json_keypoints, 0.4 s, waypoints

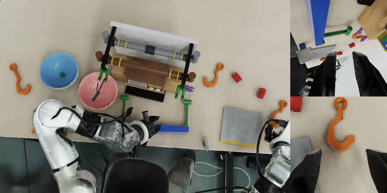R 262 -422 40, 66 -23 -71, -32 -95 1, 57. L 221 -23 120, 48 -51 -72, 88 32 36, 21. Camera 77 -5 940, 26 3 -97, 13 -99 0
{"right": {"points": [182.5, -394.3, 125.3, 274.1, -385.9, 39.2, 249.4, -458.6, 40.1]}, "left": {"points": [164.2, 38.2, 206.2, 239.6, -16.5, 127.8, 203.3, -29.6, 112.9]}}

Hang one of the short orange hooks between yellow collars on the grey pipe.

{"right": {"points": [210.7, -399.9, 95.9, 303.2, -391.5, 11.0, 278.0, -462.8, 10.2]}, "left": {"points": [165.0, 37.0, 208.6, 241.3, -18.0, 131.2, 205.1, -31.1, 116.0]}}
